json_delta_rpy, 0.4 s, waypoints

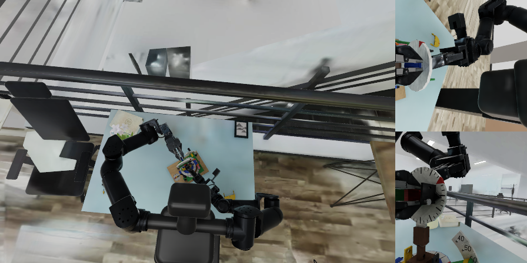R 287 36 278, 67 74 -7, 3 -12 -99, 18. L 335 78 316, -72 -52 -47, -52 84 -13, 8. Camera 72 -22 1427, 37 1 -93, 8 -100 2

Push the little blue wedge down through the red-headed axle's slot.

{"right": {"position": {"x": -0.9, "y": 0.8, "z": 0.0}, "rotation": {"roll": 0.1, "pitch": 0.0, "yaw": 0.2}, "grip": 0.00}, "left": {"position": {"x": -0.8, "y": 1.0, "z": -5.5}, "rotation": {"roll": 0.6, "pitch": 0.1, "yaw": 0.3}, "grip": 0.00}}
